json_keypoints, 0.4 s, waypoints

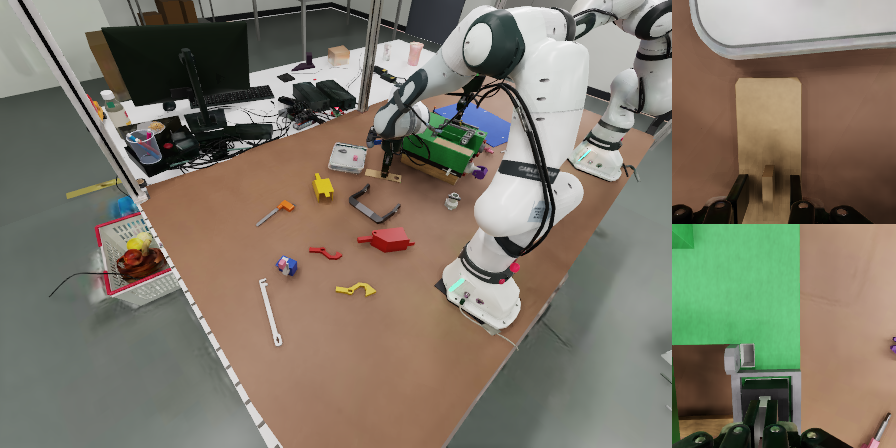R 457 -24 187, 1 -1 -100, 23 -97 1, 8. L 514 340 21, 0 0 -100, 57 -82 0, 32. Camera -50 1170 752, 47 -48 -74, -66 -75 7
{"right": {"points": [455.6, -22.8, 307.2, 453.9, -10.5, 187.0, 460.2, -37.9, 187.4]}, "left": {"points": [514.1, 340.0, 141.0, 528.8, 318.7, 21.0, 498.9, 361.6, 21.1]}}

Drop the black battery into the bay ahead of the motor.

{"right": {"points": [454.7, -22.9, 289.0, 454.0, -14.0, 168.9, 458.6, -33.5, 169.1]}, "left": {"points": [514.1, 340.0, 141.0, 528.9, 318.7, 21.0, 498.9, 361.6, 21.1]}}
